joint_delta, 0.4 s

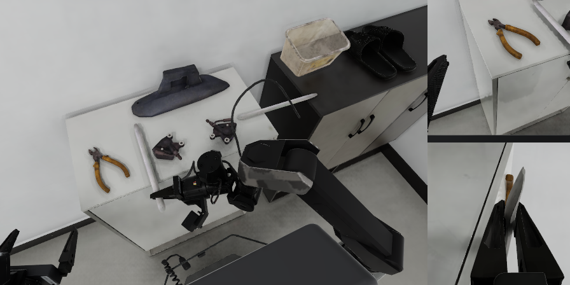R joints 41 141 -51 -76 29 -104, 335 80 24, 29 93 -21, 0 22 97, 9. L joints 6 77 -5 -59 -27 7, 293 286 162, 90 -35 -26, -37 -93 0, 106. Camera 66 38 670, 47 -21 -86, -42 -91 0

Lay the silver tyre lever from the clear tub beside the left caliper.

R501528507469499502491 L500500500500500500501
